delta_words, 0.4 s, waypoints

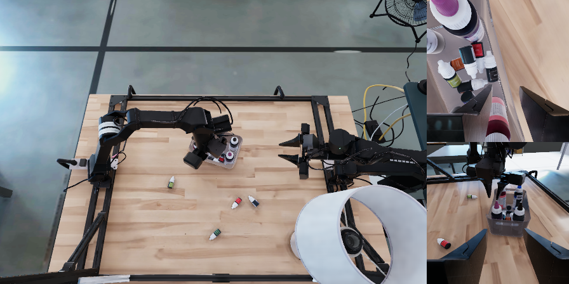R 242 817 338, -93 34 17, 18 0 98, 37. L -22 919 362, 12 98 -13, -56 -4 -83, 28. Camera 1006, 0 91 41, 100 0 0

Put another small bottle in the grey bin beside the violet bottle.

R right 0 tipaway 0 open 1 L left 84 up 5 near 51 tipaway 2 cw 44 open 8
